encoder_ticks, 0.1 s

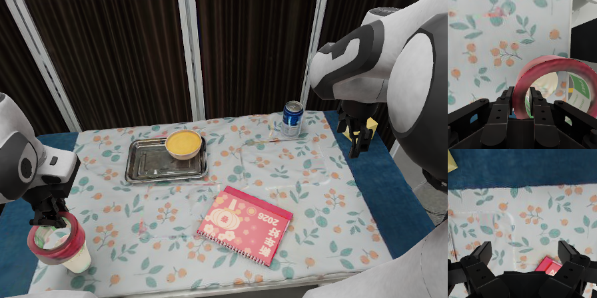R joints 0 -7 -12 -140 -2 133 32, 456 -347 208, 0 0 -100, -100 -4 0, 85. L joints 7 -30 11 -169 8 139 55, 304 335 166, 0 0 -100, -100 2 0, 20. Camera -125 -39 804, 70 0 -72, -3 -100 -3
2048,1964,1913,453,2027,3560,2411,85,2124,1703,2172,127,2144,3626,2679,20

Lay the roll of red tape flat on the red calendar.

2048,1964,1913,453,2027,3560,2411,85,2128,1706,2173,125,2145,3630,2681,0
